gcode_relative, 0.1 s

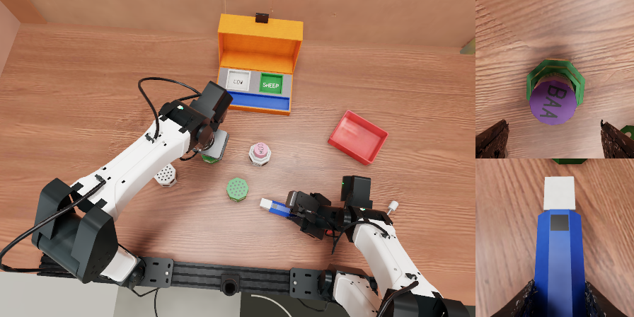R 176 -152 28, 17 66 -73, 96 -26 -1, 32. L 324 85 106, 22 -3 -97, -24 -97 -2, 61. Camera 56 -8 814, 32 2 -95, 7 -100 1

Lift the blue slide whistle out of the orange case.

T1 G91 G1 X-0.3 Y0.4 Z0.7 A0.0 B0.0 C0.0 S20.8
T2 G91 G1 X0.0 Y0.0 Z0.0 A0.0 B0.0 C0.0 S62.2
